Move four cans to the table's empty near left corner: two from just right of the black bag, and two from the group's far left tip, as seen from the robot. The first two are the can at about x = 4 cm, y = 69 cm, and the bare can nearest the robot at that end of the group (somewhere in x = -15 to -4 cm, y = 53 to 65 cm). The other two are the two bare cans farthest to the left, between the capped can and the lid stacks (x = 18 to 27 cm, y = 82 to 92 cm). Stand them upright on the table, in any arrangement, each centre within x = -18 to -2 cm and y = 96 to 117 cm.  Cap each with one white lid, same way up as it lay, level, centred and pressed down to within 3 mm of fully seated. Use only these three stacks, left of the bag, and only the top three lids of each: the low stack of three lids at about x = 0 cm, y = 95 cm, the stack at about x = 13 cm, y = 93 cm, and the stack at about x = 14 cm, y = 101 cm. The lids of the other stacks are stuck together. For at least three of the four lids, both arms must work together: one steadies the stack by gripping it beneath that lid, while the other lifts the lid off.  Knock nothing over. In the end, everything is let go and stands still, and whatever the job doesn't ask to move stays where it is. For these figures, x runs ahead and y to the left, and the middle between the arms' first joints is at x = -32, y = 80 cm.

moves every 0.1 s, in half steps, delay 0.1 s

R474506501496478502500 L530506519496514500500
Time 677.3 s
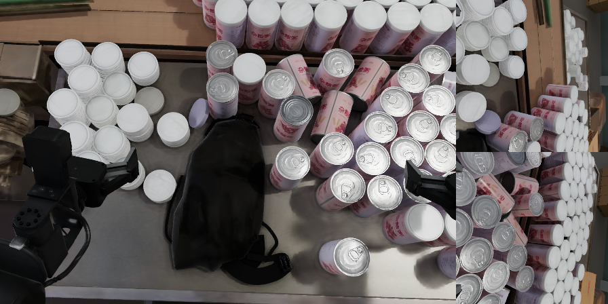C573 R585653297484557581597497522107e577648182 L448654304517555582598500480107e424652191

R448512501492458505500 L560514538492528501500
R444516500492450501494 L569510549494530503494
R444516500494450497494 L565508546494528503494
R443518498493450495493 L565510542494528503492e463492592
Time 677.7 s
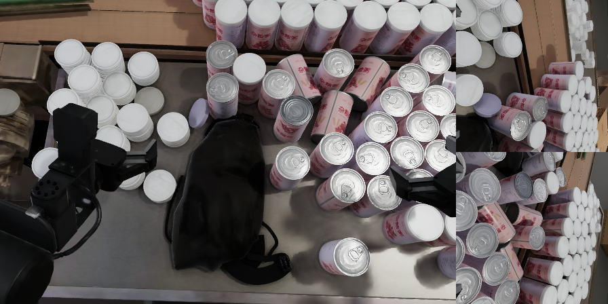C573 R574654298460559570587500549104e586644183 L458657310530559575593499464104e421653204

R441518498493450495500 L561510542494528505495e461484592
R442516500495450494495 L555512545495526507494
R442514502495450494500 L561510542494528505500
R440514502495448494494 L560510540494528505495
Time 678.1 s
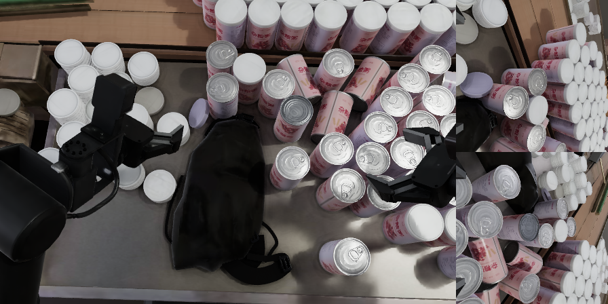C573 R562658297440563549564500577098e599638189 L471659318542563565584499446096e415651222

R442514502497448494500 L558510540495526507500
R442514502497450494495 L558510538495526507495e479460587
R442514502497450494500 L556508539497526506500e478454585
R440512504499448494495 L542510538497522506495
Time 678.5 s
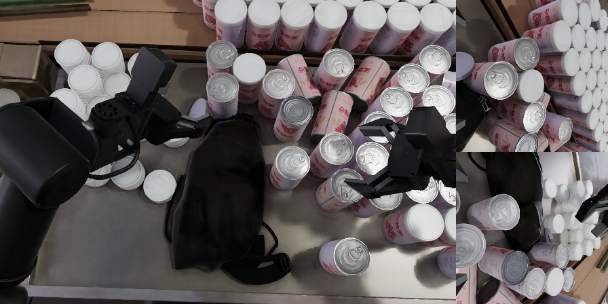C573 R550661296429567523531501595092e607633202 L483662325552567553572499431091e412645238

R442512504501448492500 L541508530496520504500
R444512504501450492494 L535508527499516506500
R444510506501452494500 L533506525499514506500
R465504508502472498500 L518504514498508502500
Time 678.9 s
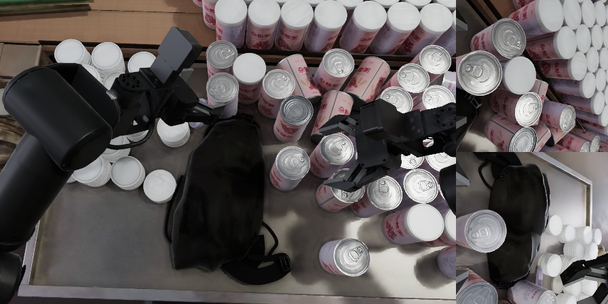C573 R538664296429570496495500600087e608631217 L491664331556570544563499422087e411638250

R486500505500492500500 L507498507e493488513
Le492492505
L496500504
hold
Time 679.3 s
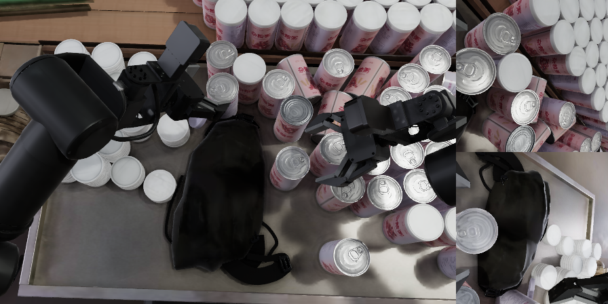C573 R535664296430571490487500599085e607631223 L493664332557571542561499421087e411636253

hold
hold
hold
R480528500 L513528511
R464556502 L525556524
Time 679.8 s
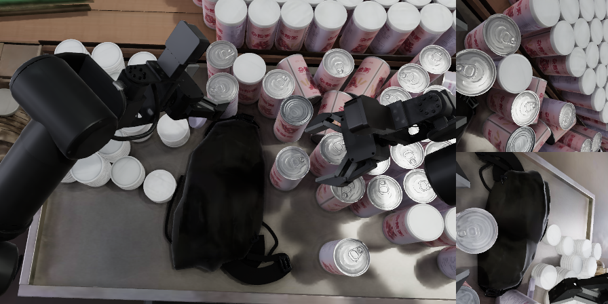C573 R535665297430571491487500599085e606632223 L493665333556570543561500421087e411636253

R461562496 L528566515
R471556495 L523558512
R483538496 L515536507
R491522495 L508522501
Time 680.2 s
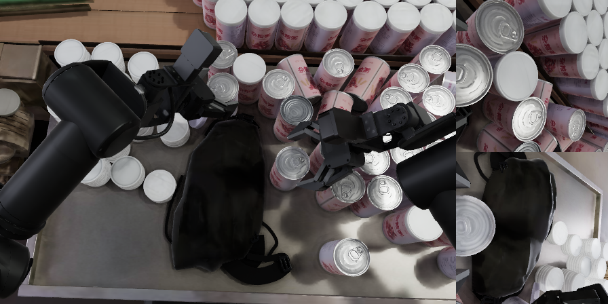C573 R529675297430571491487500599085e602636223 L497675337556571543561500421087e414637253

R498508498502500500460 L504508502500500500460
R498504498500500500460 L504504500500500500460
R500500498500500500460 L504500498500502500460
R500500498500500500467 L502500498500502500468
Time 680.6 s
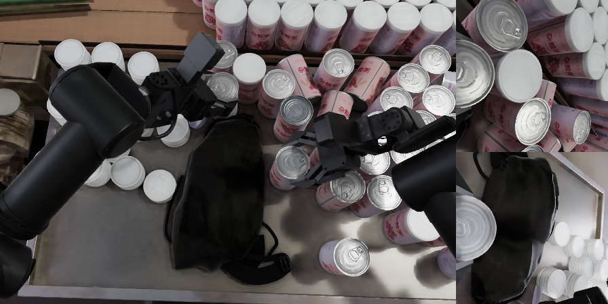C573 R528677296430571491487500599064e601636223 L498677337556571543561500421063e415638253

R500500498500500500467 L502500498500500500468
R500500498500500500467 L502500500500500500467
R500472500 L502470500
R500444500 L500440500
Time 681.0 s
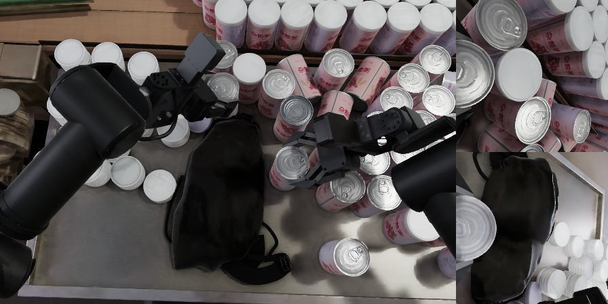C573 R528677296430571490487501599064e601636223 L498677336556571542561499421063e415637254

R494406503 L498396498
R490388503 L492372497506502497490
R453412497504506502490 L462400462506506497490
R420448488504510502490 L430440427506510497490
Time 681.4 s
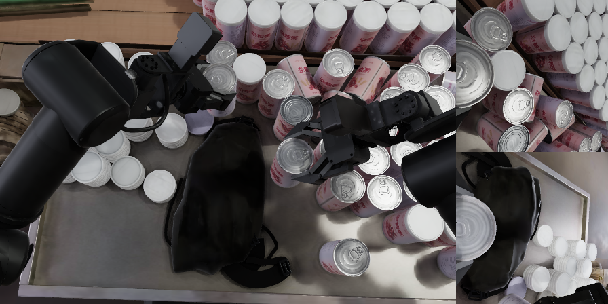C573 R526661296430571491489502599064e602635226 L496660333557572541559499419063e412634255

R397474474502508502490 L410484403502510500490
R395482474502510502490 L409494401502510500490
R393488475502510502490 L411496398502512500490e377446398
R391492473502508502490 L409500401502512502490e378420390
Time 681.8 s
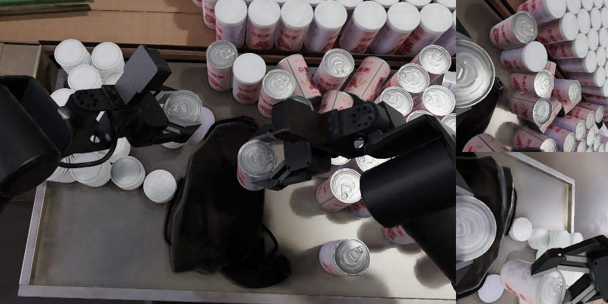C573 R507657292430571498499501600064e593639231 L480656314561570536552499415063e394630240

R391494473502510502490 L408502401502510502490
R391492473500510502490 L416504404500510502490
R434492481 L445504435498508502490
R434490485502504502490 L443504429498508502490
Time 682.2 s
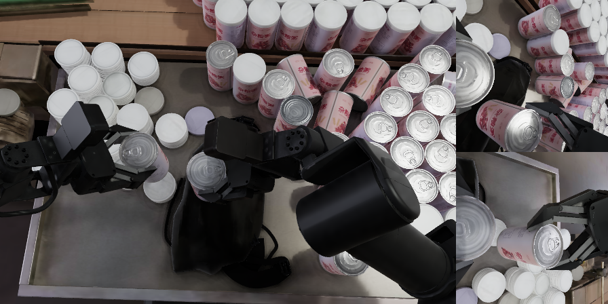C573 R486656286429571503506501600064e578644237 L462656294563571532545499411063e374612214

R416496486502510500490 L427500411500510500490
R388492469500508502490 L404502387500512502490e528496302
R393494473502510502490 L393506374498512502490e549482288
R393496473502510502490 L391508376496510504490e563458307
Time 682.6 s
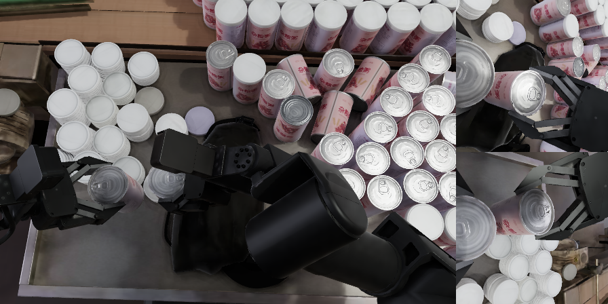C573 R471656284431571510515500599064e565647239 L450655279567569527537500407063e375608192

R393502473500510502490 L400510388496508502490
R405522473498508502490 L419540412500506502490
R415544470496506500490 L428574427498504502490
R448556487500508500490 L465590455
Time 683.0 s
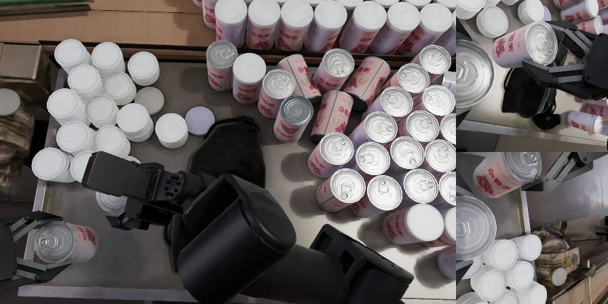C573 R451660279431571515521501598064e548649237 L431661259567571522530501405063e386602165

R460560502502508500490 L490592483
R477566494 L506568497
R492560499 L506548499
R500550500 L504522502
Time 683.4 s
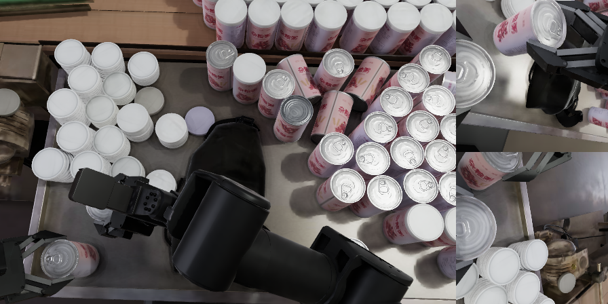C573 R444672278432571517525500597064e548649236 L428677255567571521530499405063e386603164

R502538500 L504506502
R500516500
R500504500
hold
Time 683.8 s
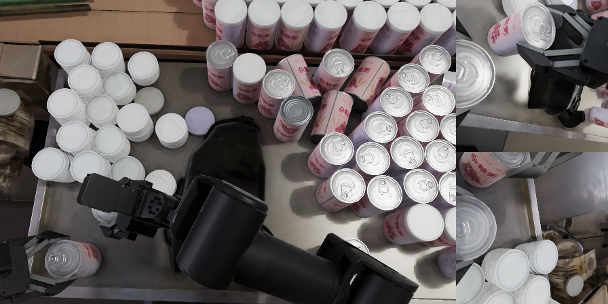C573 R444678278432571517525500597064e550650233 L429678255567571521530499405063e386604165

hold
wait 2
R500502500500500500516 L500500500502500500516
R500502500500500500516 L500500500502500500516
R502502500500500500514 L498500500500500500515
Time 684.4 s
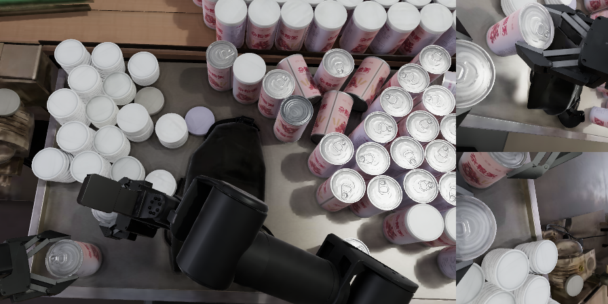C573 R444678278432571517525500597070e550650233 L429678255568571521530500405069e386604165

L498500500500500500505
hold
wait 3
R508462499 L492464497
R516424496 L485428495
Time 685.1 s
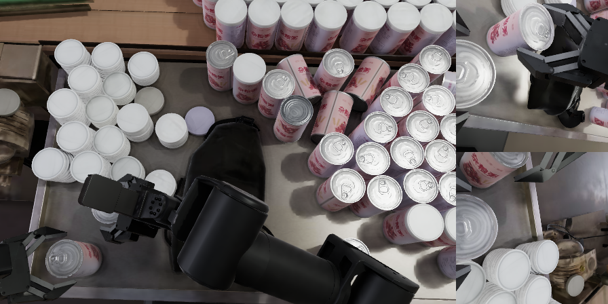C573 R445678277432571517525501597079e551650234 L429677255568570521530500404079e386604165

R546408493 L498420524
R577418486 L517424551500502502500
R607460483502498500500 L547454584502506502500
R617488484e618488498 L565484604502508502500
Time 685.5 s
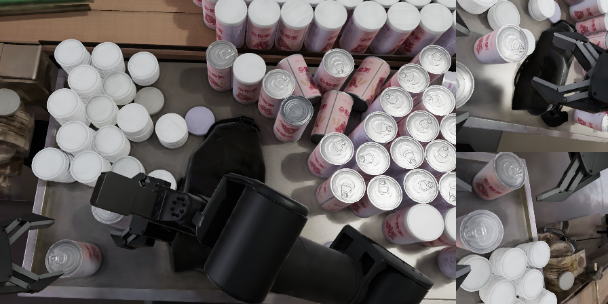C573 R456663274430570516523501597079e557649236 L430663261568571520530499405079e383602169

R623502482502498496500e627484481 L577498607502510500500
R623500485 L575500607502508500500
R620502478500498500500 L571502605500508500500
R620504474500498500500 L570502595500510500500
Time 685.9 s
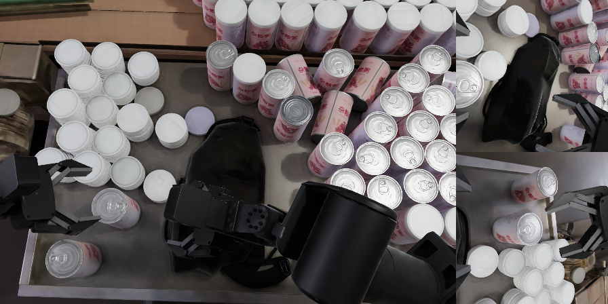C573 R480662270431570515521500598079e581645231 L445662283569570518526499403079e372604197

R575504486 L537504563500506504500e485430626
R575506484500498498500 L502512544499500508500e508526543
R547502487e562458474 L527504548500500502500
R577508486e582434455 L565492582502504498500
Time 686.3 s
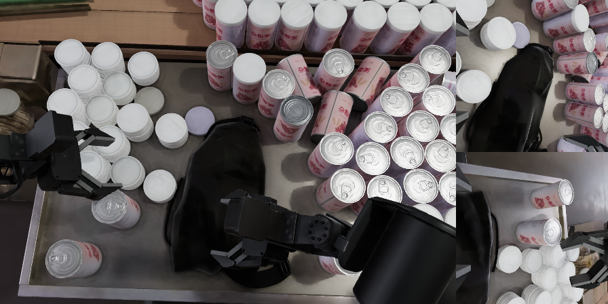C573 R496662266430570514519500598079e602636220 L452664296568572515523499403079e370601220

R598502480500498500500 L579490607504508498500
R626510477500498496500 L586490618504506496500
R626510473498496496505 L580492615502506498505
R628512471497498494505 L576496613502506500505
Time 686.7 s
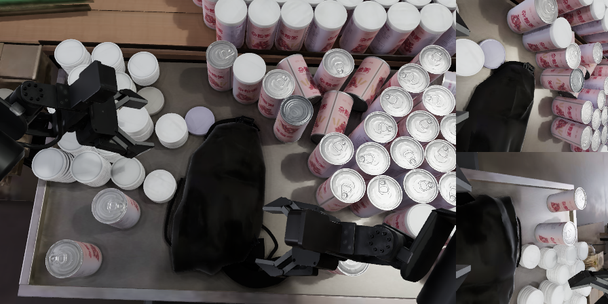C573 R515662262429569513517499599079e620613209 L466664315569571513519499402079e384621237

R628516471497498494500 L574498611502506500500
R635516468495496494500e464526305 L573500609
R650514469495498492500e439634219 L571500605500504500500
R655500478e427684174 L569498602500506500500
